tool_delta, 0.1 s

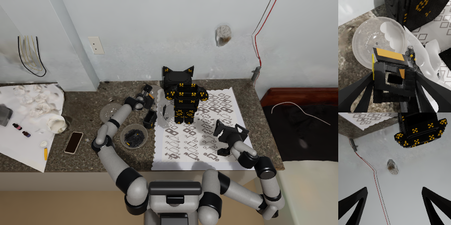R 259 715 399, -1 36 93, -96 -27 9, 89. L -136 999 737, 32 73 60, 86 4 -51, 65. Camera 1140, 0 84 54, 100 0 0

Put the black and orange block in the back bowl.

R500500500500500500501 L518490531501504495459
